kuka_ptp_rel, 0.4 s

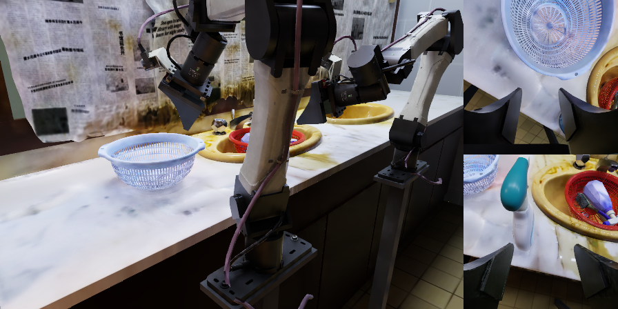R joints 82 67 42 -17 66 37, 180 -68 183, 95 17 -27, 19 -98 6, 87. L joints -20 77 74 -59 -21 -60, 301 237 204, 54 19 -82, 64 -72 26, 53. Camera -296 663 367, 69 -65 -33, -69 -73 0

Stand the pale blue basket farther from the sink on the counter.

R: PTP_REL {A1 2.84, A2 6.04, A3 -1.73, A4 11.15, A5 0.71, A6 -3.86}
L: PTP_REL {A1 17.53, A2 2.56, A3 -5.21, A4 6.22, A5 3.26, A6 4.79}
L: GRIP(52.6)
